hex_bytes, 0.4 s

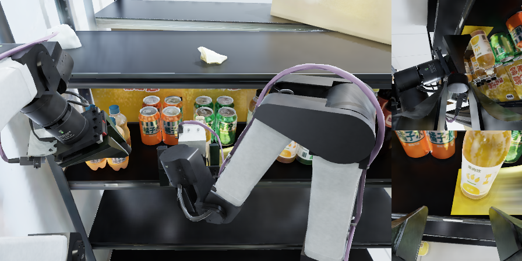R -18 491 530, -7 21 98, 100 -1 7, 87. L -153 360 437, 30 90 32, -27 -24 93, 28. Camera 862, 0 59 81, 100 0 0

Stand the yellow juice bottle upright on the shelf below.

78D81E87C70682580C0007E98137FC7DD7D3810FFF
